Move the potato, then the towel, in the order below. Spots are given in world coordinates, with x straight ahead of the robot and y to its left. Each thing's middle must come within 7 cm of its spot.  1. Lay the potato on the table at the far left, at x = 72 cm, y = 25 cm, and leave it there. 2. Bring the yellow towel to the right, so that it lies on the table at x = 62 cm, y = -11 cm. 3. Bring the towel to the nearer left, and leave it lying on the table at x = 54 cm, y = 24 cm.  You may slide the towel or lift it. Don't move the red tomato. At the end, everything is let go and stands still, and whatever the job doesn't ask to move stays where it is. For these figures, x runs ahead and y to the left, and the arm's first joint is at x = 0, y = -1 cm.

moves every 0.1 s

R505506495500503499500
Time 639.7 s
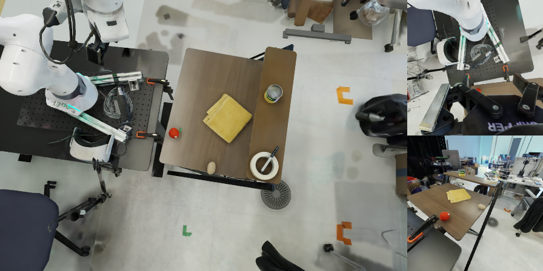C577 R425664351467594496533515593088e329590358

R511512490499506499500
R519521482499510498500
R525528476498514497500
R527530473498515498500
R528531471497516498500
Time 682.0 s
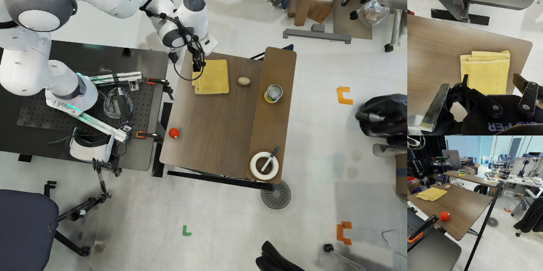C577 R492742388499600500498500600088e412599355

R503499501
R503499501
R502500501
hold
hold
hold
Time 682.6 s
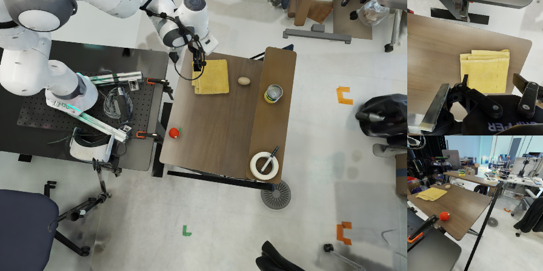C577 R493742388499600500498500600088e412599355

hold
hold
hold
hold
hold
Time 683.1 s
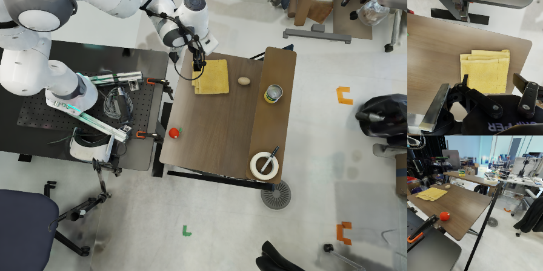C577 R493742388499600500498500600088e412599355

hold
hold
hold
hold
hold
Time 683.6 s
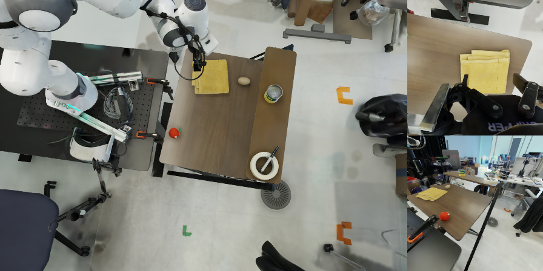C577 R493742388499600500498500600088e412599355

done
